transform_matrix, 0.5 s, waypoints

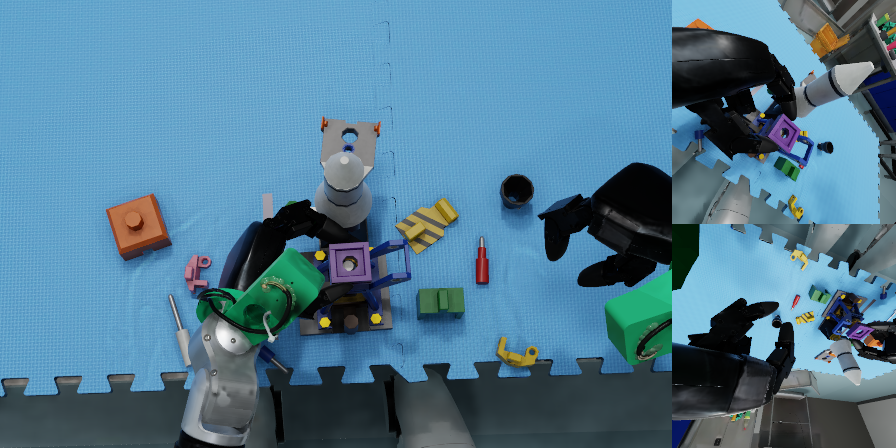R 283 -208 186, -15 34 -93, 67 73 16, 25, tips -3 66 134, -3 98 132, -43 38 56. L 312 7 132, 0 -85 -52, -100 0 -1, 39, tips 9 -63 134, 7 -107 135, -37 -38 67. Camera 79 29 1040, 29 -2 -96, -7 -100 0
right matrix: -0.728 0.668 -0.150 0.283 0.597 0.727 0.339 -0.208 0.336 0.157 -0.929 0.186; gripper: 0.025; thumb: -0.003 0.066 0.134; index: -0.003 0.098 0.132; middle: -0.043 0.038 0.056
left matrix: -0.009 -1.000 0.001 0.312 -0.524 0.004 -0.852 0.007 0.852 -0.008 -0.524 0.132; gripper: 0.039; thumb: 0.009 -0.063 0.134; index: 0.007 -0.107 0.135; middle: -0.037 -0.038 0.067

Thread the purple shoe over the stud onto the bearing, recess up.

right matrix: -0.726 0.673 -0.142 0.285 0.601 0.722 0.344 -0.209 0.334 0.164 -0.928 0.189; gripper: 0.032; thumb: -0.002 0.067 0.134
left matrix: 0.003 -1.000 -0.001 0.313 -0.513 -0.001 -0.858 0.009 0.858 0.003 -0.513 0.127; gripper: 0.000; index: 0.007 -0.107 0.136
